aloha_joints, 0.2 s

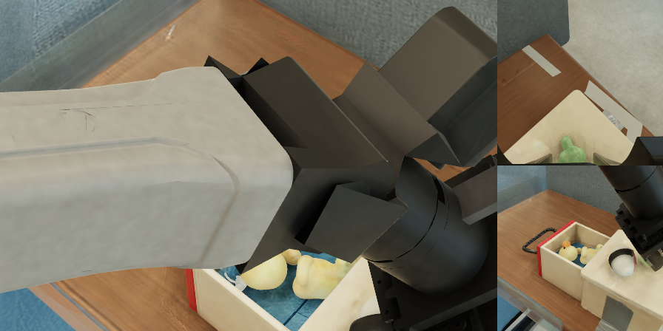R joints -19 76 49 -26 16 19, 288 -134 120, 47 -45 -76, -69 -73 1, 48. Camera 23 -181 593, 47 39 -79, 64 -77 0
[-0.329, 1.318, 0.860, -0.447, 0.283, 0.326, 0.65]

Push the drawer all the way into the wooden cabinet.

[-0.310, 1.294, 0.925, -0.592, 0.307, 0.365, 0.64]
